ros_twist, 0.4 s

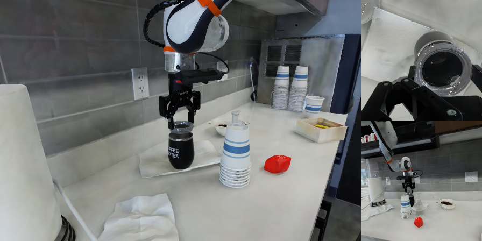R 587 151 152, 0 -1 -100, 0 100 -1, 77. Camera 86 534 373, 76 -58 -31, -61 -79 -2

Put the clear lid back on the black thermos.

twist: {linear: {x: 0.001, y: 0.000, z: -0.021}, angular: {x: 0.00, y: 0.00, z: 0.00}}
gripper: {position: 0.037}
